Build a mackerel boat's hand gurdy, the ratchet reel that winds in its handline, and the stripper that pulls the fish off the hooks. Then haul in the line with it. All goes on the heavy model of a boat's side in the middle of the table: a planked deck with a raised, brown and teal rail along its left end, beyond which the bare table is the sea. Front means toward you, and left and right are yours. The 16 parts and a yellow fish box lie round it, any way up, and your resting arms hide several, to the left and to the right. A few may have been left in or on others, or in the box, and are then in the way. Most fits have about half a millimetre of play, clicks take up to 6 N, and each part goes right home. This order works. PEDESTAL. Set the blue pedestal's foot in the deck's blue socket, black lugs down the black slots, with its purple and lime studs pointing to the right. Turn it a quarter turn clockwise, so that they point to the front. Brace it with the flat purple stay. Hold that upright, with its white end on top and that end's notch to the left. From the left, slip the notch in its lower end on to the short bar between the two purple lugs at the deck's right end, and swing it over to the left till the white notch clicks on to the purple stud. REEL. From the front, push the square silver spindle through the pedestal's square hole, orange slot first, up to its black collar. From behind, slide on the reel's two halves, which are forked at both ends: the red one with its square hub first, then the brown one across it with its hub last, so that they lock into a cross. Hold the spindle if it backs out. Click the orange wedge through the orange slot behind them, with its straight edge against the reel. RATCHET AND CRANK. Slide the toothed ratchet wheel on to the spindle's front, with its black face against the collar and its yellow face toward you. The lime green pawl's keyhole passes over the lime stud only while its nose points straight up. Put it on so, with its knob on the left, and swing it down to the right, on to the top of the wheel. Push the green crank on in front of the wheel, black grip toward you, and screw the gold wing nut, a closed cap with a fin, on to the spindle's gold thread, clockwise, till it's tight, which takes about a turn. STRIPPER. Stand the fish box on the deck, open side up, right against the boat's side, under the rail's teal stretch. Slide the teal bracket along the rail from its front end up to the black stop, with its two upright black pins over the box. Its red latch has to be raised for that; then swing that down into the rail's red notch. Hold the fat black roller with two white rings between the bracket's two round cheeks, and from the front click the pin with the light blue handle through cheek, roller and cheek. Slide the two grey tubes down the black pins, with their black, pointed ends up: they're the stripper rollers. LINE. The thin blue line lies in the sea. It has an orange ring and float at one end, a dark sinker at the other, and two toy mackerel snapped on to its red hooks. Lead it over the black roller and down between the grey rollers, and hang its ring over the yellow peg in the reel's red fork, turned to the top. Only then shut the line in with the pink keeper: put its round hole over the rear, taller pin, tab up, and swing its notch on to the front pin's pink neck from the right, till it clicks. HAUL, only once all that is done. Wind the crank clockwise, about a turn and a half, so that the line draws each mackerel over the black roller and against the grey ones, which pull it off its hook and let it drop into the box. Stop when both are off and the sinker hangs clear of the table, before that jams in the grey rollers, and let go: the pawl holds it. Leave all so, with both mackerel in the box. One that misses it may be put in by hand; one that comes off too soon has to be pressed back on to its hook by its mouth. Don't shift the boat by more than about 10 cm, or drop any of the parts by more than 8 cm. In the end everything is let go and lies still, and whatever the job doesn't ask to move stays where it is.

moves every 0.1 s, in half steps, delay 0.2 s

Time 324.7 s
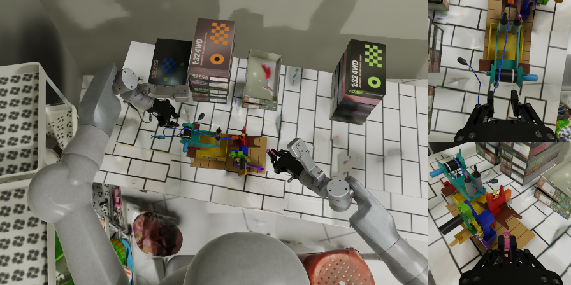C568 R550768352442548566575499566008e636731245 L474760374552586499499500400025e426690298

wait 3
R496498503500500502493e498502502
R483494508499502508493e495506511
R466486517498502514493e491510523
R451478525498504516493e485514538
R436468531499504520493e481514551
R419464531497502523493e474510564
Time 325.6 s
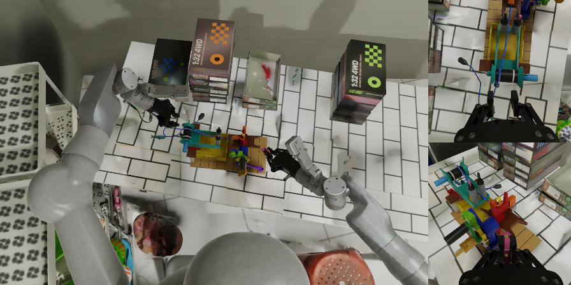C568 R545767353440545566576505565008e634732248 L474760374552586500499500400025e426690298

R409462532495502521493e470504575
R399462530492502519493e465494585
R394464524492500513493e460480592
R396470520491500507493e456466597
